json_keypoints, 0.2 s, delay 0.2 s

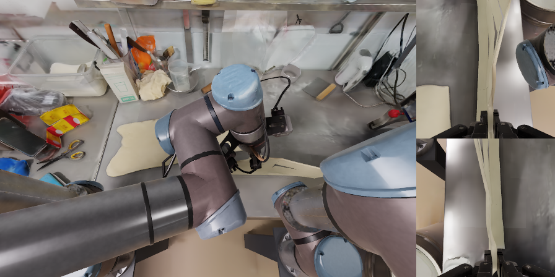R 271 -650 256, 0 0 -100, 100 0 0, 9. L 271 -146 253, 0 -33 -94, -100 0 0, 9. Camera 70 3 753, 46 -1 -89, 0 -100 1
{"right": {"points": [271.6, -650.1, 375.8, 257.0, -649.6, 255.8, 285.9, -649.5, 255.7]}, "left": {"points": [271.1, -106.1, 366.7, 256.6, -145.9, 253.5, 285.8, -145.8, 253.5]}}

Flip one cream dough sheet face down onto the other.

{"right": {"points": [281.8, -536.9, 440.9, 271.5, -537.6, 320.9, 291.9, -536.9, 320.8]}, "left": {"points": [261.0, 5.3, 433.6, 252.4, -35.0, 320.4, 272.6, -34.2, 320.4]}}
